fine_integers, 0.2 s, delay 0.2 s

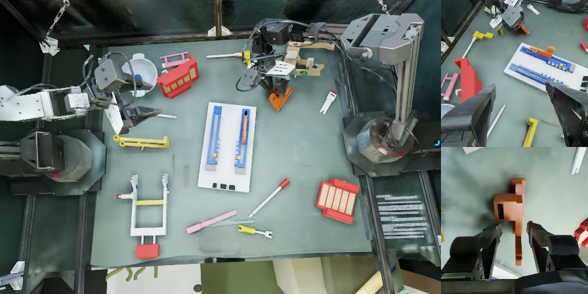R 181 -181 32, -53 -27 -80, -52 -65 56, 31. L 88 169 246, 29 -79 -55, -93 -36 3, 62. Camera -204 20 861, 26 -1 -97, -6 -100 -1
18095,-18111,3203,24285,-9531,-5757,3110,8829,16918,24588,19550,-13258,10322,6248

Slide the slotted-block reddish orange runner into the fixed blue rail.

17243,-18229,2496,24397,-9376,-5771,3228,8717,17031,24060,19617,-13384,10211,6280
